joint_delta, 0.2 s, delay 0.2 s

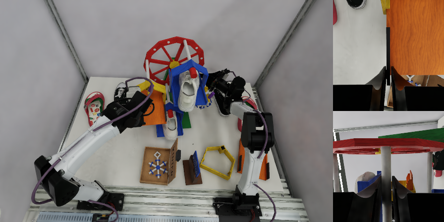R joints 1 127 87 51 -50 107, 554 -136 264, 60 79 13, -4 19 -98, 14. L joints -38 82 83 -61 -30 -37, 297 164 236, 66 11 -74, 15 -99 -1, 5. Camera -127 33 931, 57 0 -82, 3 -100 3

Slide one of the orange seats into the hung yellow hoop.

R504505491498500488486 L531526526518531533495
